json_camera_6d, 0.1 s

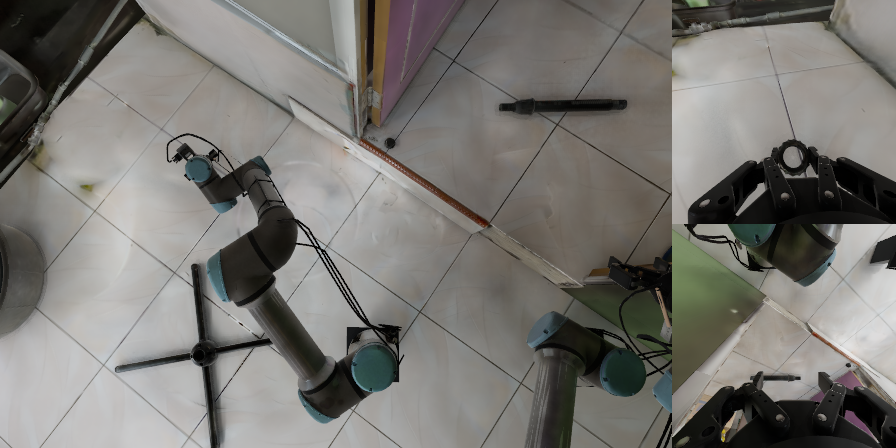R 625 78 853, 5 -34 94, -100 -1 5, 87. L -497 -225 1510, -26 -19 94, 73 -68 6, 51. Camera 1480, -6 -16 -99
{"right": {"position": [0.625, 0.078, 0.853], "rotation": [0.004, 0.941, 0.337, -0.999, -0.014, 0.050], "gripper": 0.087}, "left": {"position": [-0.497, -0.225, 1.510], "rotation": [-0.631, -0.706, -0.322, 0.730, -0.681, 0.063], "gripper": 0.051}}

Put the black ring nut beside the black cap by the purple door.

{"right": {"position": [0.625, 0.078, 0.853], "rotation": [0.004, 0.941, 0.337, -0.999, -0.014, 0.050], "gripper": 0.087}, "left": {"position": [-0.421, -0.225, 1.449], "rotation": [-0.629, -0.709, -0.319, 0.735, -0.676, 0.053], "gripper": 0.011}}
